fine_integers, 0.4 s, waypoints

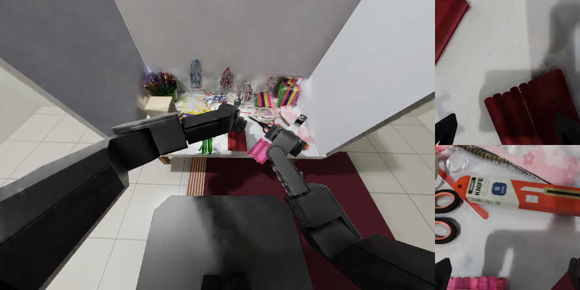R 520 -277 65, 49 -45 -74, -68 -74 0, 99. L 599 -48 51, 32 -18 -93, -40 -91 4, 85. Base. Camera 219 26 528, 51 0 -86, 0 -100 0
51959,-27735,6506,25302,-9868,9696,9922,59869,-4774,5069,29132,-5990,5468,8494,0,0,0

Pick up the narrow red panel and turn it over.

52125,-28024,6971,24998,-9827,9905,9987,63505,-2433,5554,27214,-9439,6271,6903,-2,0,5
